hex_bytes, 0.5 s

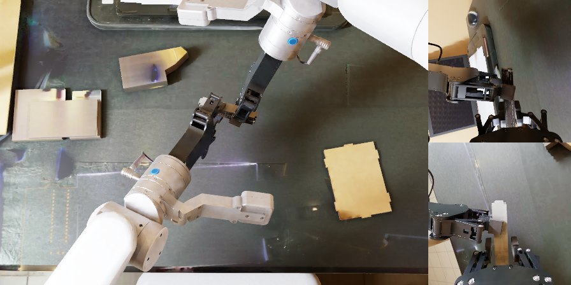R 26 760 262, -35 86 -37, 23 47 85, 29. L -10 762 258, 43 46 78, -12 88 -46, 14. Camera 856, -2 96 27, 100 2 0

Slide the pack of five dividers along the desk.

7D87FB6867F38288048B280280E801800800800FFF
